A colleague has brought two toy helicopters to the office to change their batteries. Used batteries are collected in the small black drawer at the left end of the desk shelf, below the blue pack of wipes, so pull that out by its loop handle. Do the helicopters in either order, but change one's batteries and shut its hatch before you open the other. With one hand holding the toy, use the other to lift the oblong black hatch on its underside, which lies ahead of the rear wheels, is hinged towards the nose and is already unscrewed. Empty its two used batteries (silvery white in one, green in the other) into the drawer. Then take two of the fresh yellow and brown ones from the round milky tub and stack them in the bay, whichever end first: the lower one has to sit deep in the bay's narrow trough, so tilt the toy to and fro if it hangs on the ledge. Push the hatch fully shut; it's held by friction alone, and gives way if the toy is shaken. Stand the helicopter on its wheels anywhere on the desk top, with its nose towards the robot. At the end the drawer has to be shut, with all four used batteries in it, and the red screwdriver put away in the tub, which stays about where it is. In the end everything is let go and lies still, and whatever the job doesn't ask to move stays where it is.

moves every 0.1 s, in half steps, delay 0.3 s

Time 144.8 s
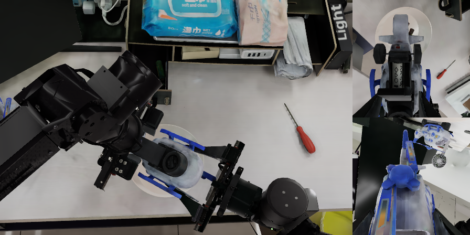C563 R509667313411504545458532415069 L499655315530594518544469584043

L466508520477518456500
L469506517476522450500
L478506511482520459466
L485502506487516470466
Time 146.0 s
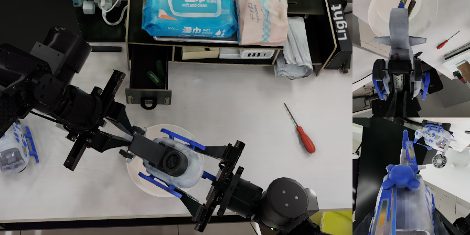C563 R509667313411505546458531415069 L493656318565576493544470585010

L523476474499496506500
L514484480499496504500
L502494491
L495498497
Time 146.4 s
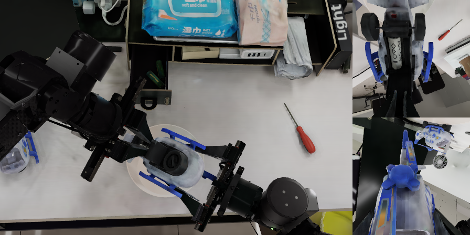C563 R509667313411505546457531415069 L501650312565576493545469584010

L492500502
L492500502
L492502502
L492502500
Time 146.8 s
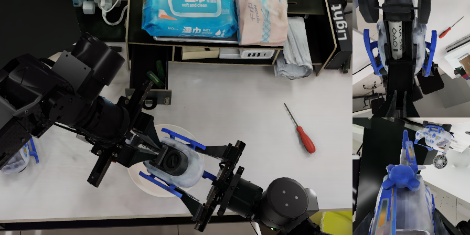C563 R509667313411505546457531415069 L504648310564576494544470584010

L494502499
L496502501
hold
hold
hold
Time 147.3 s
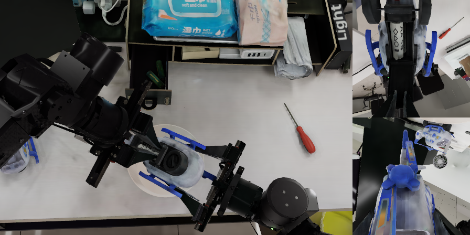C563 R509667313411504546457532415069 L503648310564577494544470585010

L483492506500502498500
L467482510497502497500
L453478511505512495520
L450482506515524492520
R506494501501508498490 L462500497533542499512
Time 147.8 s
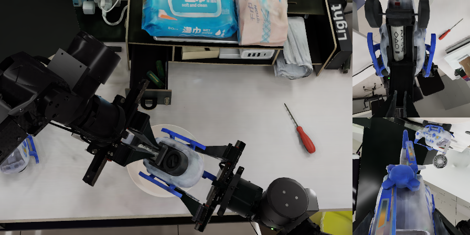C563 R509667313411504546457532415069 L501647311564577494544470585010

R511486502503514495490 L477512489548554501500
R520480514507532486490 L484522485557562505500
R524482525510546479490 L483524488561564506500
R522486540513556474490 L483520490563568508500
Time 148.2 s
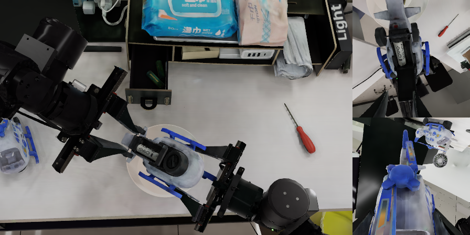C563 R509666313411504546457532415069 L493645313564576494552462576029

R518492549512558473490 L484518492561568508500
R512496559514558472490 L482518492560568509500
R509496566516560474490 L481518490560568509500
R503496575519560475490 L481516490558568511500
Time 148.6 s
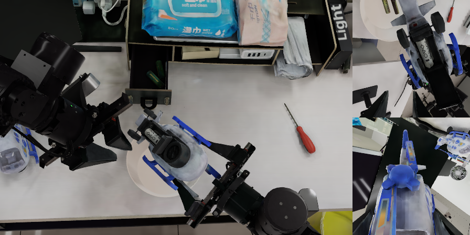C563 R511660315424506565443542429069 L490649308559580497576445533029

R499492582519562477490 L481514490556568512500
R492492590521562477490 L479516490555568514500
R489498593521562475490 L479516490553568514500
R485504596519560475490 L482518492551570515500
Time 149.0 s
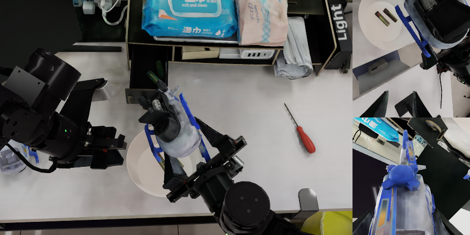C563 R510660328456509589431560460069 L485653305554584503582449473029

R483508594517558476490 L482518492551570515500
R484514588514552472490 L479520490551570517500
R487518583509548469490 L479520490552572519500
R496524554500532457490 L480524492548572522500
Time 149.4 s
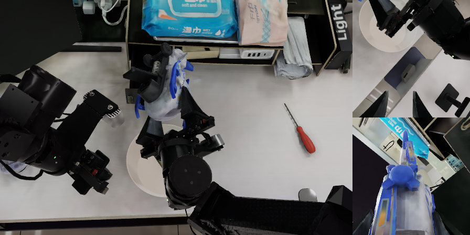C563 R505660346492500600431573494069 L480656302548587508564471429029

R504530528490516447490 L480528494548574522500
R508530508482504441490 L480534494546574522500
R503530503480498439490 L482536494544572523500
R500524502478496440490 L485542497543572525500
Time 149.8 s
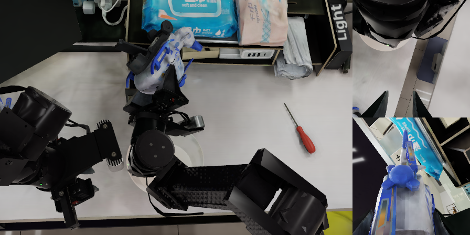C563 R502664360516493598448584514069 L475661299542590514528502404029

R498510500478496441490 L485548497541572525500
R499502502479498443490 L485560499541572525500
R498502500477498446490 L488566501539572526500
R499502502478500450490 L493578504537568526500
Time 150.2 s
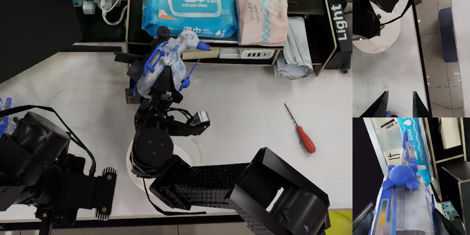C563 R503668361515499599478598505069 L470669297536591519481527406029

R499498502476500452490 L496584507537566526500
R500498502477500456490 L498570509529550520500
R502498501477502456490 L501550512522536513500
R500498502477502456490 L504524509512518506500
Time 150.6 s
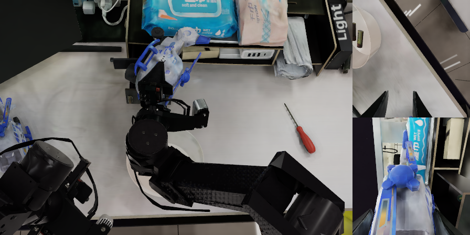C563 R502668361514505599504600494069 L467681297531592524443538427029

R502496501477504456490 L505508505504508501500
R504494499477504456490 L505502503
R506494499477504456490 L502502501
R510494498481506463490 L504502501
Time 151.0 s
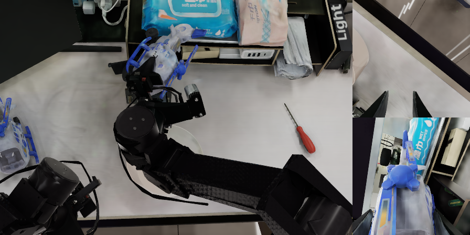C563 R500667362514514598528595483069 L466691298528592529424539449029

R512496497487506470490 L504502501
R515500494493506479490
R515502494494506485490
R516502496497506488490
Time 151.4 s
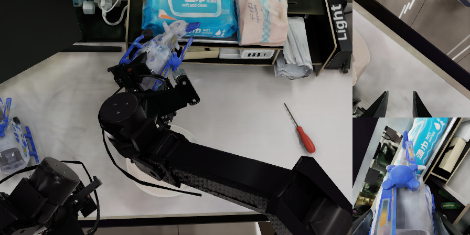C563 R497666363517522596547584473069 L466691298528591529423540450029

R516502496498508490490
R516502496498508492490
R516502496498508492490
R512502497499504494490
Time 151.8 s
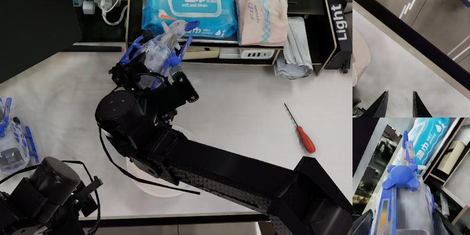C563 R497666363518524596552580470069 L466692298528591529423540450029

R506500499
R504500499
R504500499
hold
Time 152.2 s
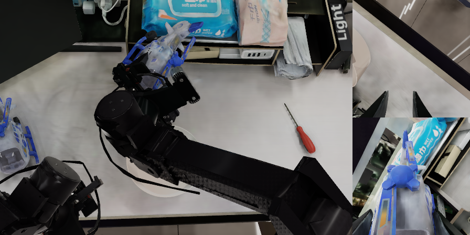C563 R499666363520524595553579469069 L466692298529591529423540450029

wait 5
R502500500507500511490
R504502499513500522490
R506502499522500542490
R505500497530500559490
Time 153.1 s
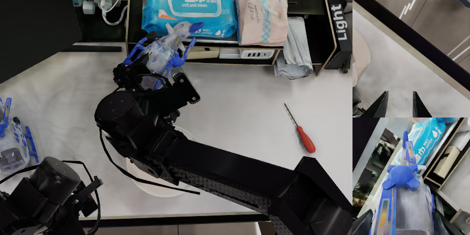C563 R499666362521524595554578468069 L466692298529591529423540450029

R503498497536498567490
R500498498537496571490
R496500501535496570490
R494502501530496569490
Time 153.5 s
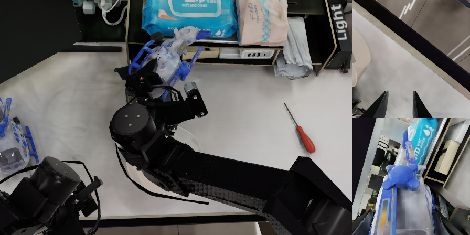C563 R502668361519517597538589476069 L466692298529591529423540450029

R490496500529496569490
R490492500529496569490
R488480501527498570490
R486470501527498570490
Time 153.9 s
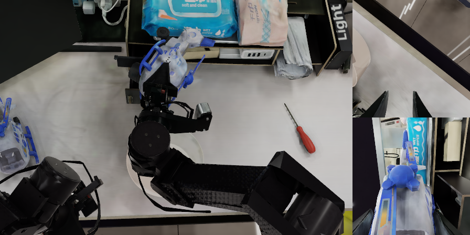C563 R503668360516504599498600496069 L466692298529591529423540450029

R503462487519488563490
R523466474510478553490
R547464456500464543490
R560464449495452538490
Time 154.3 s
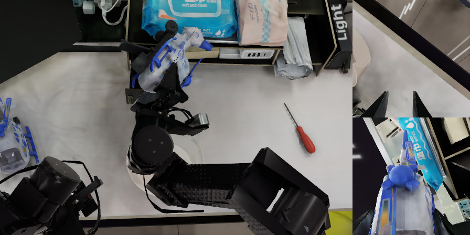C563 R504664360521495598459590513069 L466692298529591529423540450029

R566470441489448533490 L508496508499500502500
R562476440487448532490 L519492518495500505500
R555480438487448532490 L537486536492500508500
R553484436486450530490 L548484548486500511500
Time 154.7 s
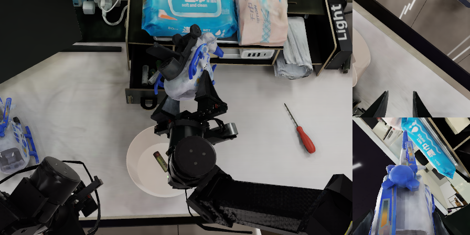C563 R516656352508498600434575507069 L466692298529591529423540450029

R548488433486450528490 L554488555485500514500
R545488430486450528490 L556494555483500516500
R540492425486452526490 L557502552483500516500
R535496422486452526490 L555508551484500518500
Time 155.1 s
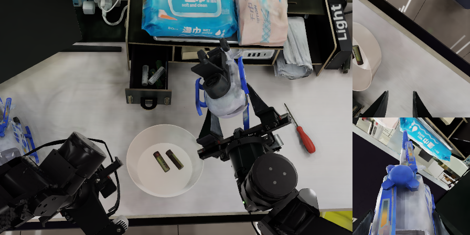C563 R534650339479504598421558481069 L475689306524594523421533448029

R528500419487454524490 L557518552482498521500
R524502416487456522490 L562526555481500523500
R510502430488462517490 L559536550481500523500
R501502444491468514490 L553540543481500523500
